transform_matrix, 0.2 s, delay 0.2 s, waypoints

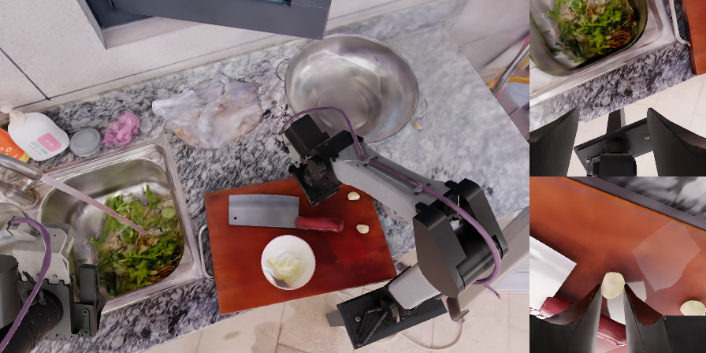R 277 -235 47, 16 3 -99, 19 -98 0, 20. L 188 227 272, 53 -23 -82, -41 -91 -1, 64. Camera 46 -25 859, 37 -13 -92, -34 -94 0
right matrix: 0.968 0.195 0.161 0.277 0.192 -0.981 0.033 -0.235 0.164 -0.001 -0.986 0.047; gripper: 0.020
left matrix: 0.743 -0.411 0.528 0.188 -0.338 -0.912 -0.233 0.227 0.578 -0.006 -0.816 0.272; gripper: 0.064

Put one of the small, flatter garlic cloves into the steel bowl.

right matrix: 0.968 0.189 0.167 0.273 0.186 -0.982 0.037 -0.240 0.171 -0.005 -0.985 0.072; gripper: 0.044
left matrix: 0.743 -0.404 0.533 0.188 -0.330 -0.915 -0.234 0.227 0.582 -0.002 -0.813 0.272
